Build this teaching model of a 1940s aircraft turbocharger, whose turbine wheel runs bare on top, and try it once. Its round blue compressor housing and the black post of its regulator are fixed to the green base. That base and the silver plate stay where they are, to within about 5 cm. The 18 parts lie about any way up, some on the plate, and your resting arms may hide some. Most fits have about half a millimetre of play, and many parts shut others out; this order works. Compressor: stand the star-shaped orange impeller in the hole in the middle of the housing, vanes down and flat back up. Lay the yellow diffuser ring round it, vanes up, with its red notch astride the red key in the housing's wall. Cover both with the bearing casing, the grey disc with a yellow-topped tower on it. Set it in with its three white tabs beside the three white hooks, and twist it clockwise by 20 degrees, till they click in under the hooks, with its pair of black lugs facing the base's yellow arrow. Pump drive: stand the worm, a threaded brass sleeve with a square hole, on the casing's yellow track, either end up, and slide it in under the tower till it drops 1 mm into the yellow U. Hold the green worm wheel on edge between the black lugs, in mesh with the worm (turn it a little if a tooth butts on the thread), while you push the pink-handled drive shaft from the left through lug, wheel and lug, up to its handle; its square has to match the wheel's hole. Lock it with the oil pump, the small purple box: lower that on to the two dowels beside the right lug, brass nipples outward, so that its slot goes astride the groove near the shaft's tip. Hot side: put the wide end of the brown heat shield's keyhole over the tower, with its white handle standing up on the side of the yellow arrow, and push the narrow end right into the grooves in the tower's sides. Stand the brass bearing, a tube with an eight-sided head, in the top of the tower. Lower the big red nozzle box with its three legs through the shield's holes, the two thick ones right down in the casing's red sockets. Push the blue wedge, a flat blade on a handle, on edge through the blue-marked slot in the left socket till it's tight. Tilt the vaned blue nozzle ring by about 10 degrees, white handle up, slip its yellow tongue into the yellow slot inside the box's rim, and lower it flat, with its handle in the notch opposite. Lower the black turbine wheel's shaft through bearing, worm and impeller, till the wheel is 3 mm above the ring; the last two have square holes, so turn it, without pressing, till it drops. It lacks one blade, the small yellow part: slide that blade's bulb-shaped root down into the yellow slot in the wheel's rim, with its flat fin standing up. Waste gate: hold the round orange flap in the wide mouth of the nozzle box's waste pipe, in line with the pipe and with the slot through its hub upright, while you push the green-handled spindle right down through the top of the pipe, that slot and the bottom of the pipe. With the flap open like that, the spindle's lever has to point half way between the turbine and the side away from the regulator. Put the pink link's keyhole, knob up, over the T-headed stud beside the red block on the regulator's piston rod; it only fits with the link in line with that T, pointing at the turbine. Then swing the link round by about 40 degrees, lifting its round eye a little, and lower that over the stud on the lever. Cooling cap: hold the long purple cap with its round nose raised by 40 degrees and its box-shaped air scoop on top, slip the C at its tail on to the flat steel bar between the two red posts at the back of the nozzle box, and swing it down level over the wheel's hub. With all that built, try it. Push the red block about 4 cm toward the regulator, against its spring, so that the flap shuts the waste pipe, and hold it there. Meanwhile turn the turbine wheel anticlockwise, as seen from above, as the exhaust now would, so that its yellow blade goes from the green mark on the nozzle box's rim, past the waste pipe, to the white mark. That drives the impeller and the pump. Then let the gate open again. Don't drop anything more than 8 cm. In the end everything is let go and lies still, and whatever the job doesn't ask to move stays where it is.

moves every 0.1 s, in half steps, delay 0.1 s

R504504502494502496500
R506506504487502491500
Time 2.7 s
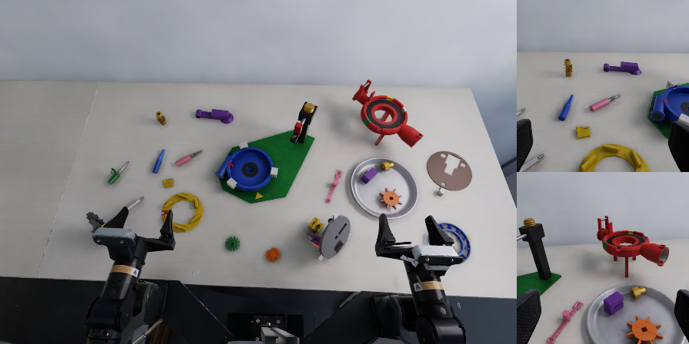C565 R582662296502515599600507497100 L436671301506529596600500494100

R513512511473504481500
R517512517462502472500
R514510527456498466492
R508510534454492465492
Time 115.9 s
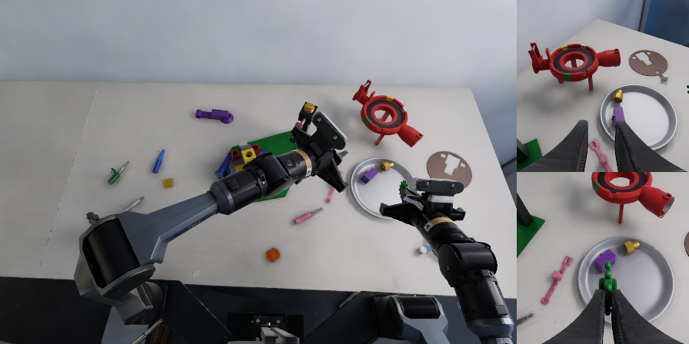C565 R584660310505565576600501492005 L545652327570551550556505417022

L475658449496510506507
L467660442494512508500
L452660433491512511505
L444658429487510511500
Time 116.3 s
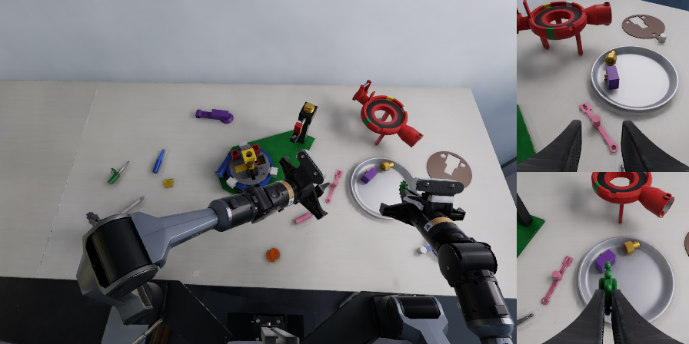C565 R584660310505565576600502492005 L538677318570555545551505414030

L438652427483508515500
L436650427481508521500
L447620443483506521500
L455594454485504519500
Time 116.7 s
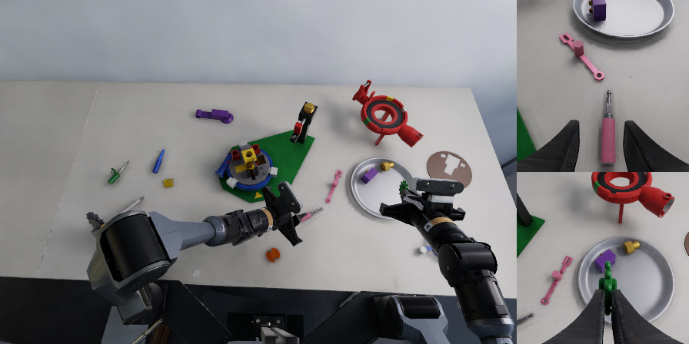C565 R584660310505565576600502492005 L526700307566566536547501412031

L474556473491502513500
L487534483494502508500
L497520488496502504500
L497516490
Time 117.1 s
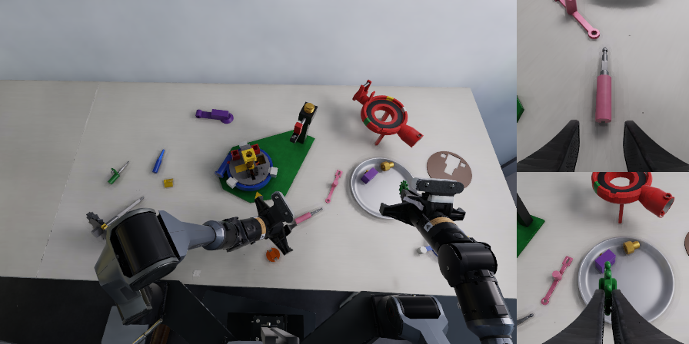C565 R584660310505565576600502492005 L523705305563570534547501412031

L498516492
L498516492
L498516492
L498514494
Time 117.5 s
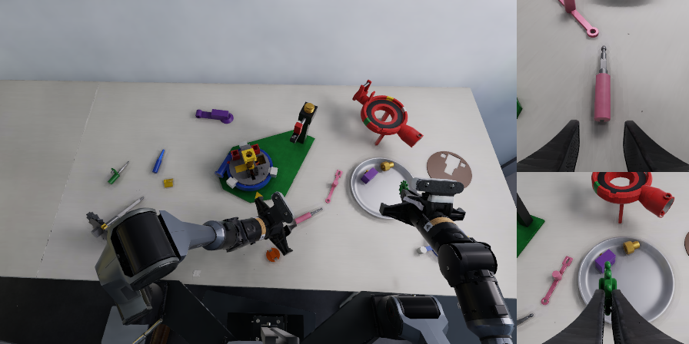C565 R584660310505565576600502492005 L523706304563570533547500412031

L500508494
L500504498
hold
hold
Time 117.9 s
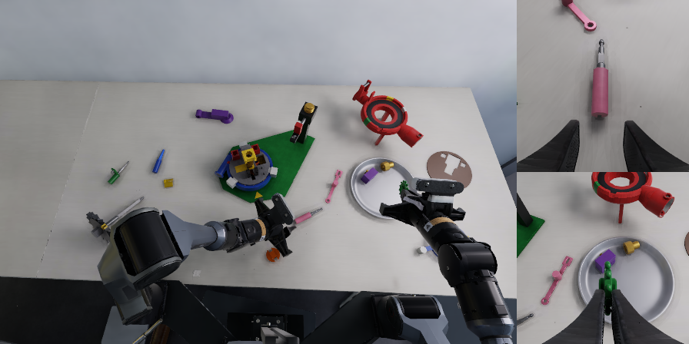C565 R584660310505565576600502492005 L523707303562571533546500411031

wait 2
L513510509
L523520517502500498500
L537530522
L546532525
L537526522
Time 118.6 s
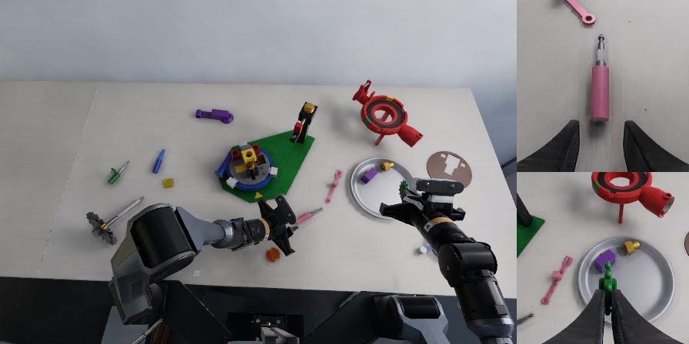C565 R584660310505565576600502492005 L526713305562572532546500411031

L527518515502500500500
L517506509
L510498507
L506496506
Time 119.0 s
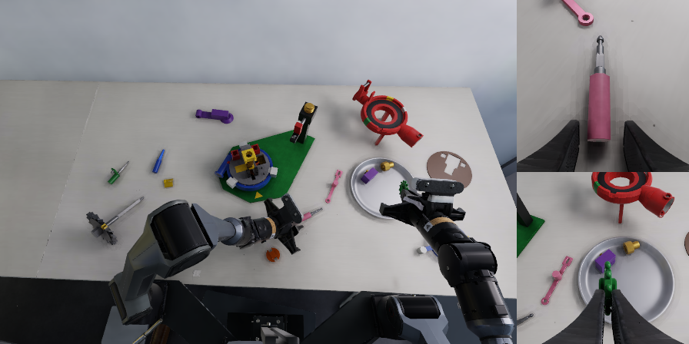C565 R584660310505565576600502492005 L529716306562571532545500411031

L504496506
L504496506
L504496506
L502496504
hold
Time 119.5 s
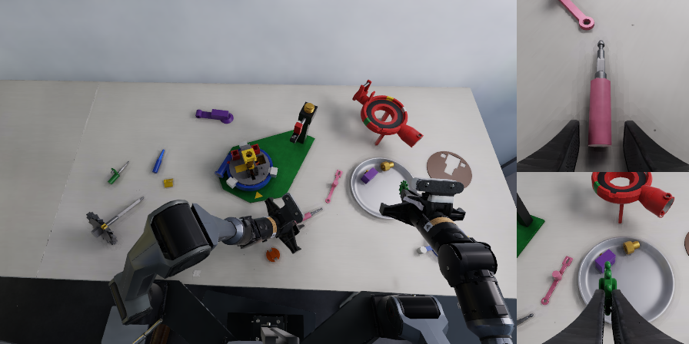C565 R584660310505565576600502492005 L530716307562571532546501411031

hold
hold
hold
L502498500500500498475
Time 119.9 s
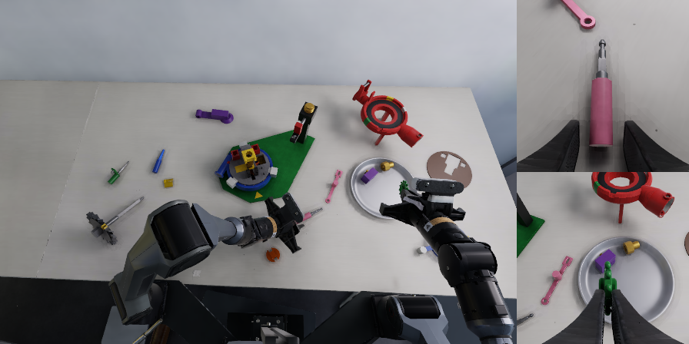C565 R584660310505565576600502492005 L529716307562571532546501411031

L502498500500500498475
L502498500500500498489
L500498500500500498493
L500498500500500498493
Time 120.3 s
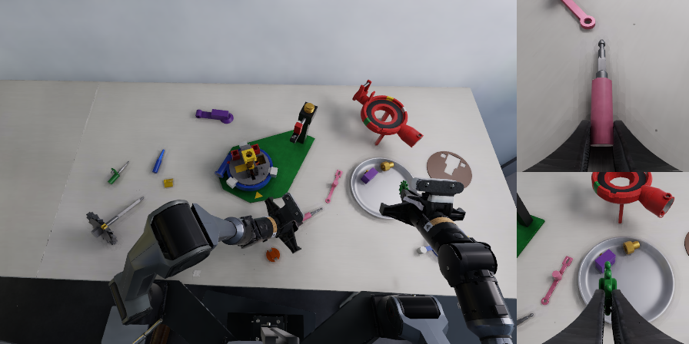C565 R584660310505565576600502492005 L529716307562571532546501411015

L502498500500500498493
hold
hold
hold
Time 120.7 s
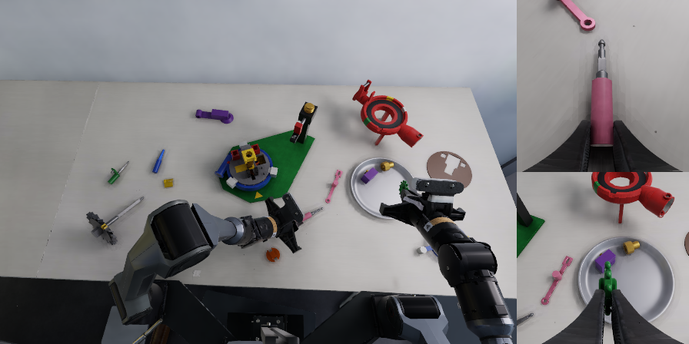C565 R584660310505565576600502492005 L530715307562571533546500411015

hold
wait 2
L494496500500500504490
L492488500498500504490
R483492517504496504496 L478470493498500506490
